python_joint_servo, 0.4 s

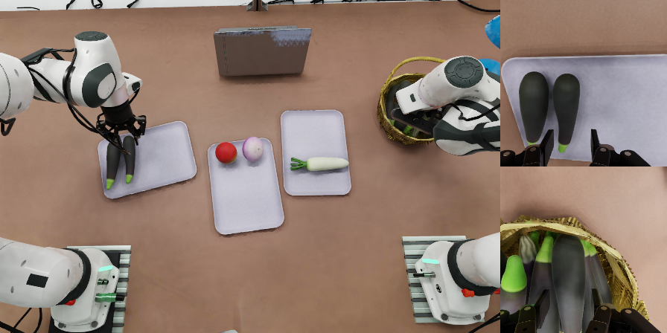R joints 5 1 2 -152 -47 165 -100, 467 -459 111, 28 -14 -95, 47 88 1, 50. L joints -13 9 -1 -138 -2 125 -26, 381 415 91, -34 6 -94, 18 -98 -12, 45. Camera -28 45 1025, 32 0 -95, -2 -100 0
right.servo_j([0.086, 0.018, 0.030, -2.650, -0.825, 2.887, -1.743])
right.gripper.move(0.050)
left.servo_j([-0.222, 0.151, -0.023, -2.401, -0.042, 2.180, -0.446])
left.gripper.move(0.045)

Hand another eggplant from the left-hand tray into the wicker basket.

right.servo_j([0.201, -0.200, 0.071, -2.724, -0.521, 2.735, -1.912])
right.gripper.move(0.011)
left.servo_j([-0.215, 0.125, -0.014, -2.399, -0.007, 2.174, -0.432])
